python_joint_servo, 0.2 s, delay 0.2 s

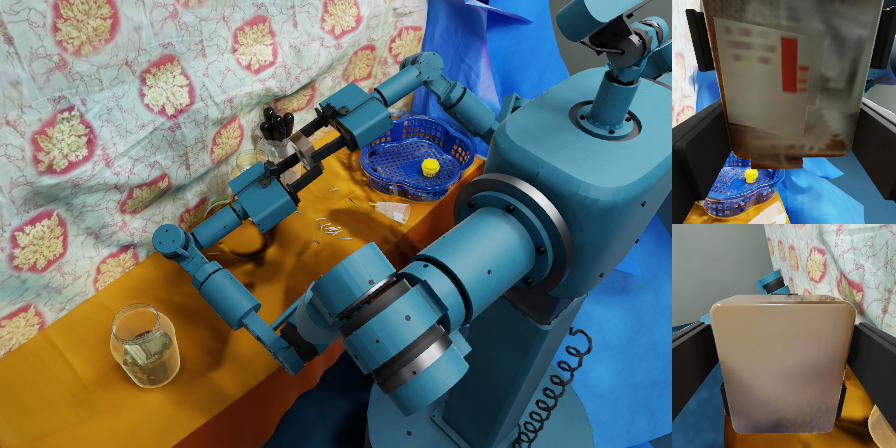R joints -51 97 61 -93 61 69 -30, 463 137 336, 16 94 -29, 98 -20 -8, 71. L joints -115 -97 82 -82 -103 100 65, 462 144 295, -17 -93 33, -98 20 8, 59. Camera -227 669 1022, 52 -45 -72, -66 -75 0
right.servo_j([-0.892, 1.692, 1.071, -1.615, 1.058, 1.205, -0.516])
right.gripper.move(0.071)
left.servo_j([-2.005, -1.696, 1.432, -1.425, -1.801, 1.751, 1.126])
left.gripper.move(0.059)

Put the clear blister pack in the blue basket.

right.servo_j([-0.881, 1.695, 1.049, -1.592, 1.059, 1.178, -0.517])
right.gripper.move(0.046)
left.servo_j([-2.005, -1.692, 1.434, -1.429, -1.801, 1.751, 1.125])
left.gripper.move(0.047)
